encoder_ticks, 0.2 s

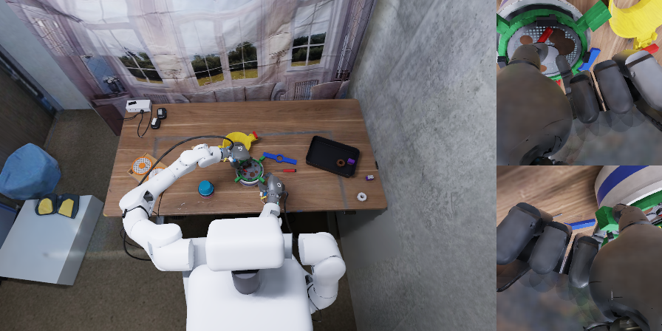R joints -85 -8 -31 -129 -58 -51 -7, 424 -90 90, 44 38 -82, -67 74 -1, 13, tips -45 -155 228, -45 -176 229, -17 -148 130, 6 -146 128, 25 -145 122. L joints 10 47 65 -101 38 -20 -25, 492 -4 119, 9 6 -99, 71 -71 2, 14, tips -74 153 216, -76 176 217, -37 148 124, -17 150 123, 3 155 118. Camera -130 -5 1335, 46 -2 -89, -5 -100 -1
1075,1958,1692,577,1386,1468,1974,13,-45,-155,228,-45,-176,229,-17,-148,130,6,-146,128,25,-145,122,2158,2583,2786,902,2479,1819,1766,14,-74,153,216,-76,176,217,-37,148,124,-17,150,123,3,155,118

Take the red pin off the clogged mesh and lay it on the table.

1075,1958,1692,577,1386,1468,1974,0,-46,-155,228,-45,-175,229,-17,-148,130,6,-146,128,25,-145,122,2145,2569,2798,912,2487,1802,1754,14,-74,153,216,-76,176,217,-37,148,124,-17,150,123,3,155,118
